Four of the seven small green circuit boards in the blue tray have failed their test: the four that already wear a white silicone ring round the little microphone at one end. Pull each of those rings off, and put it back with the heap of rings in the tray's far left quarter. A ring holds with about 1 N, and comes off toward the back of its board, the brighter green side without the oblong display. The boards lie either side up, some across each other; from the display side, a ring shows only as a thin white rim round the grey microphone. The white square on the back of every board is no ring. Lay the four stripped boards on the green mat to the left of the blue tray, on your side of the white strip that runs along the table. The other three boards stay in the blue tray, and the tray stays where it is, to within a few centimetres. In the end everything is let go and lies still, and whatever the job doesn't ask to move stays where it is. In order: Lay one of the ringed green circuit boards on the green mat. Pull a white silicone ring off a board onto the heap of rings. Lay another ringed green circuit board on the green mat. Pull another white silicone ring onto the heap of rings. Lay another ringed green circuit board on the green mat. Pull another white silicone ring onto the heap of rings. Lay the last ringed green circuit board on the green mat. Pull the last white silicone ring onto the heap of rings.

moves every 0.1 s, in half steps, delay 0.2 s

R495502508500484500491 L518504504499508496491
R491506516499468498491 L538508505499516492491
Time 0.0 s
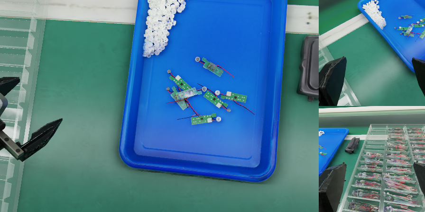C579 R575639230497526596600508501080e542642171 L448642274556562556572498431080e427636216

R485510529501444497486 L572514510498530484486
R481516535501426497490e579468512 L595520515497540480490
R478520538501416497486e597442510 L615526512494548479485e507510542
R471520538502412499490 L625532506491552480490e509508548
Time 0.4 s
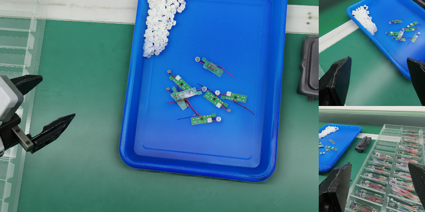C579 R573640233475527593597507524065e549640172 L456643276566557549563493423065e429637220

R469516539505428502491 L609526495491546488490
R471516536506446504495 L586522492494536494494
R470514534506456504493 L570520488494530500492
R472512534503458503495 L566516489494528502495
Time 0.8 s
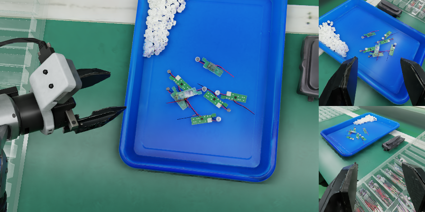C579 R568644238435529570574505567051e566628176 L475648277582551527539484409050e431640228

R451522552503464503488 L585528482493536511488
R431534569503472503490 L603544473493542522490
R433532567501486502490 L586552473494536532490
R446530551497498497495 L559556475496524537495
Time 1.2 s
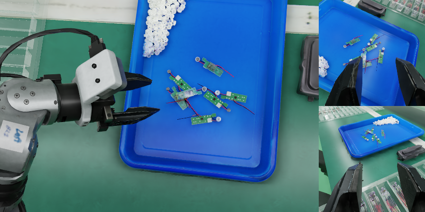C579 R561647245419527552554503584038e574622186 L488651275584554509521482404038e433640237

R456520543499506498493 L537554480499516539493
R456514548504506499495e499506515 L536548483501514538495
R456510550503506497493e500504517 L524544489504510541500
R456510548504508499495 L512542498509504542500
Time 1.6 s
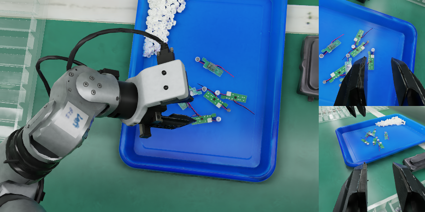C579 R550653254417527549552506585028e573627192 L499659272572569494509483402028e439638249

R456510548504510499492 L503542501509500543500
R456512548504510499495 L501540504510498541500
R443514561503512497500 L501538497508498540500
R432520571504514499500 L498538490503498539500
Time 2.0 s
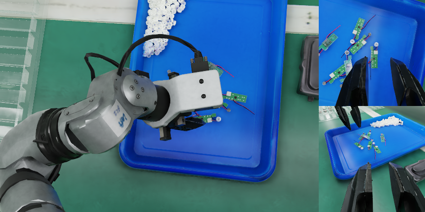C579 R542657262420528553557506582019e571629195 L501666273552585498510491401026e446634258

R440518562503510497500 L498524490501500525500
R458514547503508497500 L499510492498502511500
R480502526503506497500 Le498484507
R493494515 L506492504e496484506
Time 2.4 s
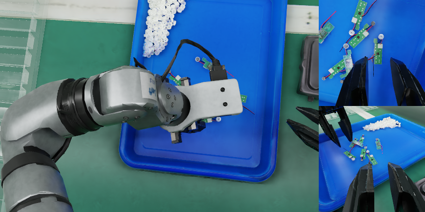C579 R531662272424528558562506578018e568634200 L500671272533594501512496401026e450627265

R502488510 L506490506
R501488508 L508490505
R501488508 L506490506
R501488508 L504492505
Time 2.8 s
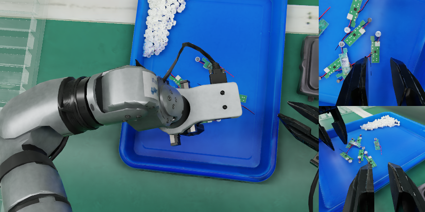C579 R529663274425529560563506577018e567635201 L500672271533595500511496401026e450626265

R500488506 L503496503
R502490506
R501494504
R501496502
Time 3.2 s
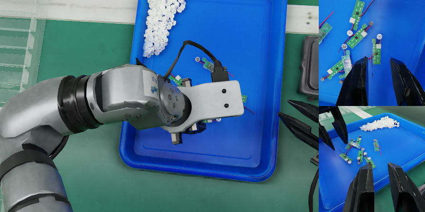C579 R529663274425528560563505577018e567635202 L500671272534594500511497401026e450625266

hold
hold
L503514501
L507528502
L506536504
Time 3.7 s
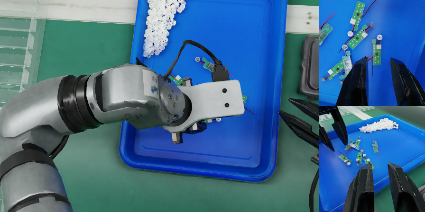C579 R529662275425528560564504577018e567635202 L501671272534594500511496401026e450625266

L505538502
L503532501e496492501
L503526501e494490502
L501522497
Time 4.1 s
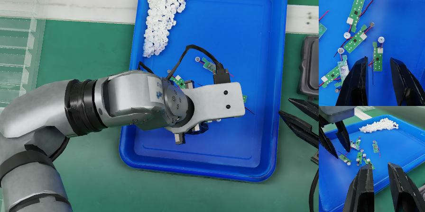C579 R529662275425528560564504577018e567635202 L501676272534594500511497401026e450626265

L502520493
L501512497
L498510501
L495510498501502502492
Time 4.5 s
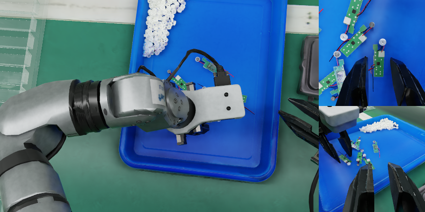C579 R529662275425528560563504577018e567635202 L502679272534594501511497401026e450625266

L495510498501500502492
L494510494499500503486
L495510491497502503488
L496508489495502504490
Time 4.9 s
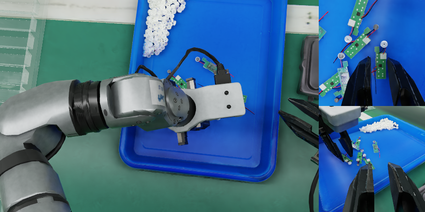C579 R529662275425528560564504577018e567635202 L502679274535594503512499401016e450625266

L495508487495502504491
L494508489495502504495
L496508489496502501495
L496508489496502501495
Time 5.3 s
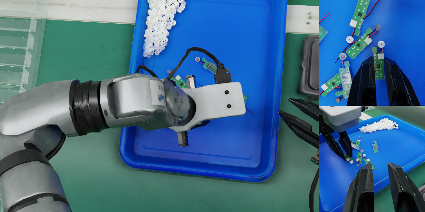C579 R529662275425528560564504577018e567635202 L502679274535594503511499401012e450625266

L494508489
L494508489
L496508489
L496508489
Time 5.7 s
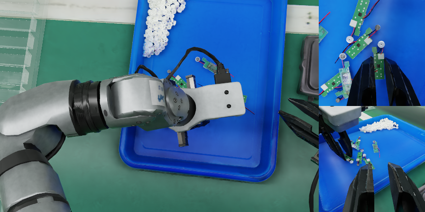C579 R529662275425528560564504577018e567635202 L502679274535593503511499401012e450625266

L494508489
L494508489
L496508489
L494508489
L494508489
L494508489
L494508489
L494508489
L494494489
L496478489
R492502513500494500500 L500456506496506501490
R487502528501490502500 L510436535501510496490
R480504539501488502500 L513446553502514495490
R479506537501488502500 L510470556503514497490
R479508535500488500500 L511480560502516495490
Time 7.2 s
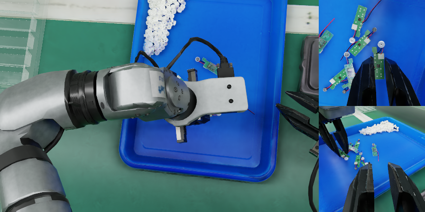C579 R527661278423527558561504579018e566636206 L502672275535594498506495400012e450620268

R479508537500488500500 L512480562504516494490
R466510546501486502500 L514476574506520494490
R455514557501486502500 L515472584506524494490
R457518545500490500500 L514474576506520494490
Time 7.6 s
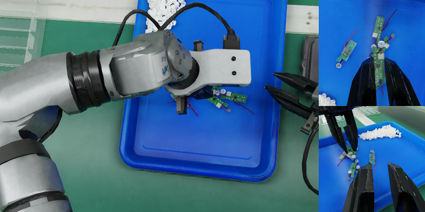C579 R523661285419525552555504583018e562636216 L504668284536593493496494400012e452614270

R469522526 L509480561507516495490
R482514509 L507484536505508496490
R489504504 L506486523505504496490
R492498503 L505486513506500498490
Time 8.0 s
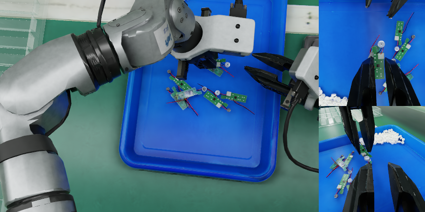C579 R516664292416524549551505586018e555635226 L506666294538592489485494401012e456611271

R492496501 L506486511506502498490
R490496502 L508486510506500498490
R490496502 L507488512505500496490
R494498500 L507490508505500496490
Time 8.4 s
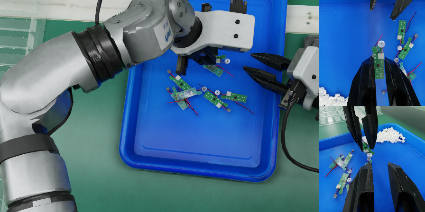C579 R516664292416525549551505586018e554635227 L506666295538592488484494401012e457611272

L505492507
L503494503
L501496502
hold
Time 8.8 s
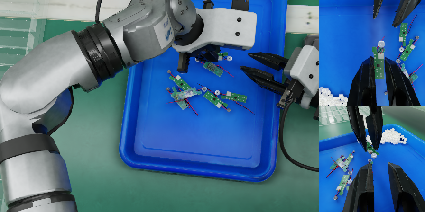C579 R515664292416525548550504586018e554635227 L507665296539592490483496401012e457611272

hold
hold
R486500503
R474498503
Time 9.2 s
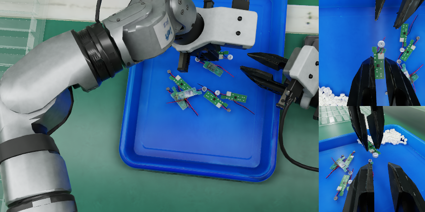C579 R515664292416525548550504587018e554635227 L507664296539591490484497401012e457611272

R477500502
R484504504
R486510507
R489508506
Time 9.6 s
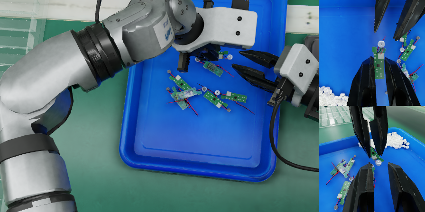C579 R512663293415524548550503587018e553635228 L507664296539592490484497401012e457611272

R496506506
R495504504
R498504505
R499502503
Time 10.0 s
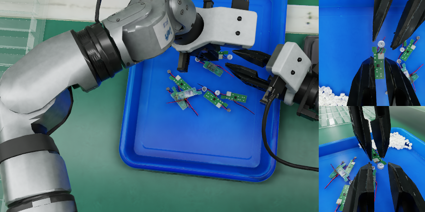C579 R509664294415524547550504587018e552635229 L507664296539592490484497401012e457611272

R501502502499500498495
R500502500500500500495
R500502500500500500494
R501500502500500500495
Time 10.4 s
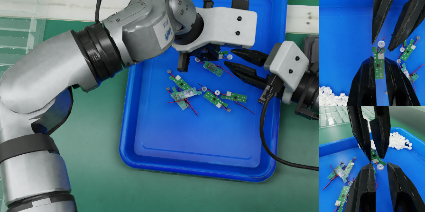C579 R509665294416524548550504587015e551635229 L507664296539592490484497401012e457611272

R501500502500500500495
R500500500498500501495
R500500500500500500495
R500500500500500500495
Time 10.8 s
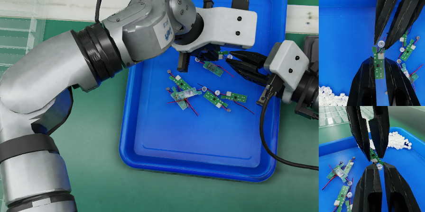C579 R509665295416525548550504586007e551635229 L507664296539592490484497401012e457611272

R500500500500500500495
R500494500500500500506
R500490500
R500486500
R497484499
R500490500
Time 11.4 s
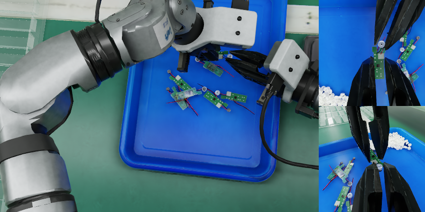C579 R509664295416525547550503587007e551635229 L507664296539592491484497401012e457611272

R500494500
hold
hold
hold
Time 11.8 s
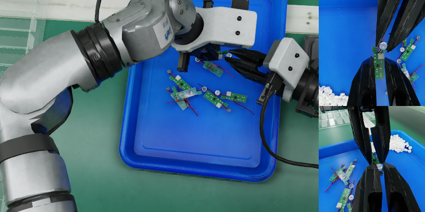C579 R509662294415526547549503587007e552635229 L507664296539592491484497401012e457611272

hold
hold
hold
hold
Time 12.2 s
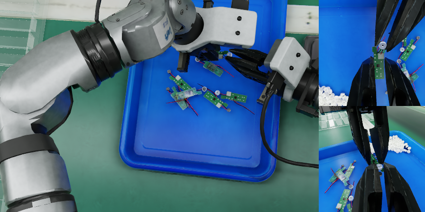C579 R509662295416525547550503587007e552635229 L507664296539592491484497401012e457610272

L482500502
L463502503
L430502495
L410500486499502503490
L396500476499504504490
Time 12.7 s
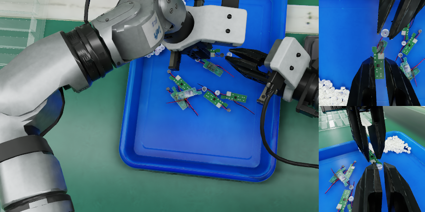C579 R509662295415524547550504587007e553635229 L502665297539592491485497401012e453610270

L395500468499508504490
L388502466499506503490
L389502468501506502490
R483508506496508495500 L389502470501506502490
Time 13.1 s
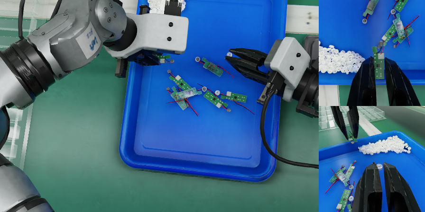C579 R509662295415525547550504587007e553635229 L481665294537593492487497401012e439606263

R466514512492514490500 L387502470501506504490
R433524520485524482500 L391512474501506504490
R408530529481534477500 L392522477
R393540532477540472500 L426546484
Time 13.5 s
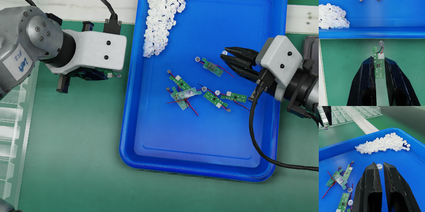C579 R506664297420529552556505583007e551635228 L460665289535594492485497401012e429602253

R392544537474544469500 L457564492
R411542536478540470500 L482560498
R431548531480534473500 L486548497
R472550527489522481500 L486534497
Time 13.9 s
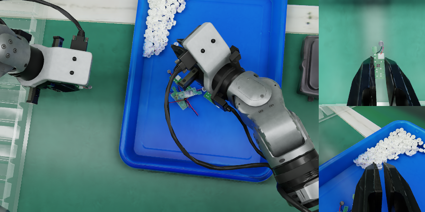C579 R486670303439547563574506567007e539636233 L450673287535593492483498402012e428602251

R487544524494510489500 L488532496e498524501
R501526515501504496500 L488520496e497520497
R499512504 L491506503
R500500500500500500500 L500500500500500500490
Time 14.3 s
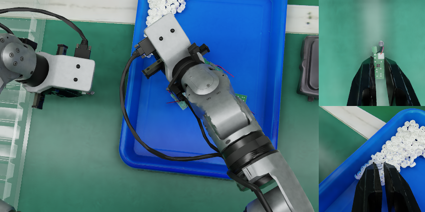C579 R480677307452558566582504557007e525630238 L449679286534593491483497402012e428606252

R500500500 L500500500500500500490
hold
R496498499
R496498499 L494504496
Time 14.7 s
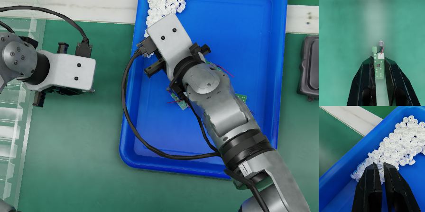C579 R481679308453558566583504556007e524629239 L450678288535594493482499402012e428606252

R496498499 L494504496
R496498499 L494504496
R496498499 L495502498
R496498499 L497502497
R496498499
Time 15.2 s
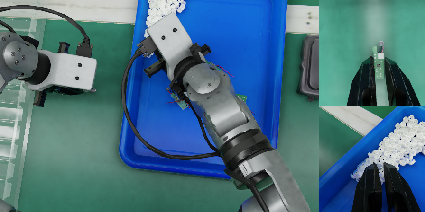C579 R481679308453558566583505556007e524629239 L450678287535593492481499402012e428606253

R496498499
hold
hold
hold
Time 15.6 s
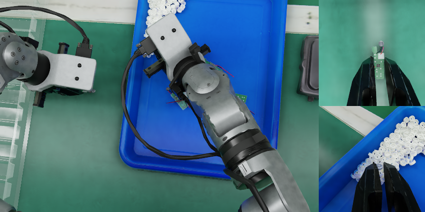C579 R480679307453558566583504556007e524629239 L449679287534594492482498402012e428606252

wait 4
R500500500501500502514 L498500501500500500514
R500500500500500500510 L500500500500500500514
R500500500500500500505 L501500502500500500510
hold
hold
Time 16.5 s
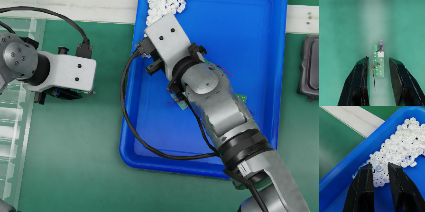C579 R480678308452558566582504556018e524629239 L449679287534594492482498402024e428606252

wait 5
R513488500 L500482500
R523478500 L500464500
R542460491503498503500 L515434499500496500500
R551450482504496505500 L529416498499492498500
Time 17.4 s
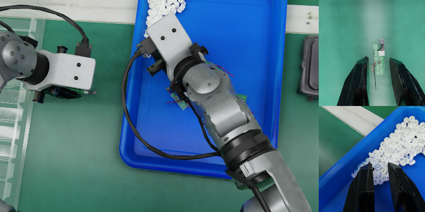C579 R482678308453559566583503556018e526630238 L449677287534594492482498402025e428605252

R550454469505492509500 L549440495499488498500
R534464460507486512500 L561474491497486499500
R533472456509486514500 L565494491498484501500
R536474457511486513500 L564496496498482501500
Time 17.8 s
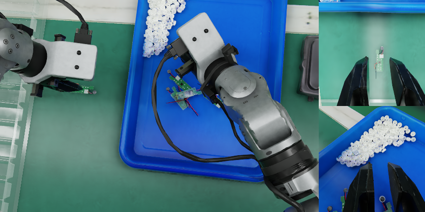C579 R493672304451557566582502558018e538635234 L454666287534594494487498401025e427600250

R556470442514482516500 L588500496498476501500
R575466426518478521500 L611502494500470500500
R587462418523474523500 L622502490499464503500
R580452422527474527500 L617502490498462505500
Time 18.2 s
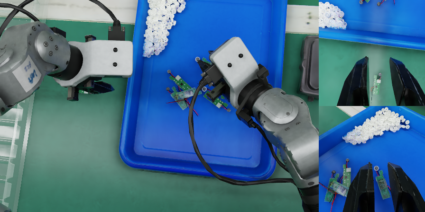C579 R503671294443551564576504565018e550639224 L468665286535593498500498400025e430602253

R572452436525478523500 L603512491498468505500e574570558
R568456446522482520500 L588518492498472505500e578574544
R553464464518488515500e512500457 L557522505503480503500
R548474474513494512500e504502469 L534520511504488501500
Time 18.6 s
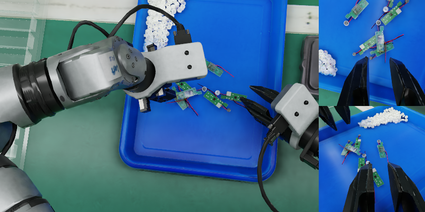C579 R517667280428537559565505576018e562639208 L491668283534594502517495402025e441611264

R533482490508500505500 L513516508504496501500
R525490498 L510504505
R516494503 L506498504
R516496503 L506496504
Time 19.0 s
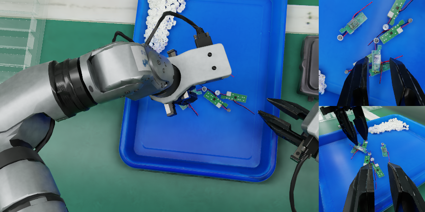C579 R522664275423528557560504580018e563639203 L497672283533594504525495403025e448619267

R516496503 L506496504
R516496503 L506496504
R511498502 L506496504
R506500500 L505496502
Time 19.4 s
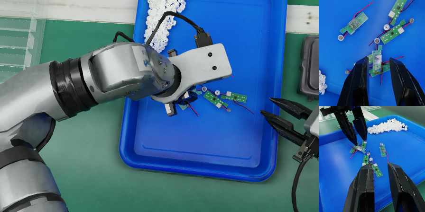C579 R523663275423528557561504580018e564639203 L497672283533594504525496403025e448619267

L504496501
hold
hold
hold
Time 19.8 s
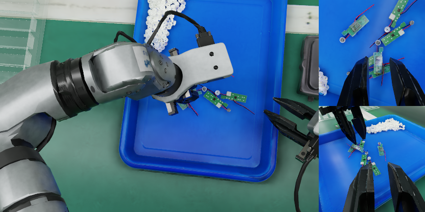C579 R524663275424528558561504579018e564639203 L497672283533594505524497403025e448619267

hold
L502508499
L503516501500502500500
L503522501
L496526499
L496526499
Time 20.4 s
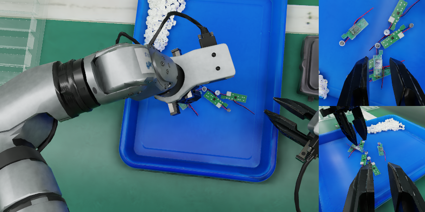C579 R524663275424528558562503579018e564639203 L498673284534594506523497403025e448619267

L496526499
L496522499
L496520499
L496516499
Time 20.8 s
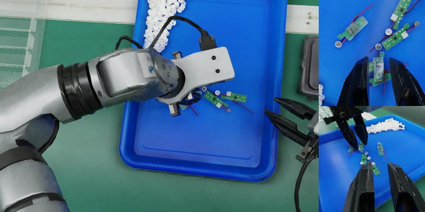C579 R524663275424528558562503579018e564639203 L498676284534594505523497403025e449621267

L496512499
L496508499498500501492
L497506497498500501492
L497506499498498501487
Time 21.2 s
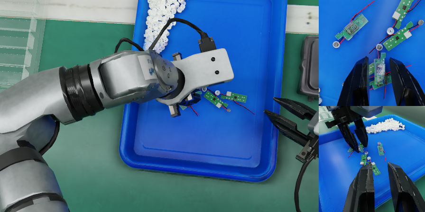C579 R524663275424528558562503579018e564639203 L498678284534594506523497403023e449621266

L496506499499498503488
L496504499498498501491
L495504498498500501491
L497504497498500501495
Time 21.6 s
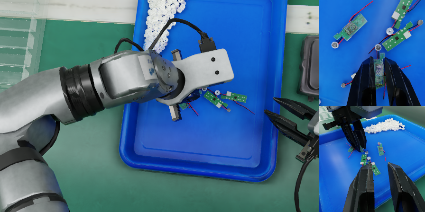C579 R524663275424528558562503579018e564639203 L498678284534594505523497403013e449622266

L497504499501500502495
L496504499501500502495
L497504497
L497502499
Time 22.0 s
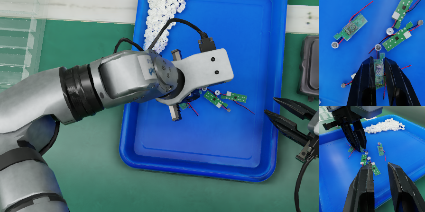C579 R524663275424528558562504579018e564639203 L498678284534594505523497403013e448621267

L497502499
L497502499
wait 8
L497482499
L497462499
R498498507501498502500 L504454505500512500490
R497498514 L521452516500526494490
R495500521501496502500 L522460520502534493490
R494502519501494502500 L517468524502534495490
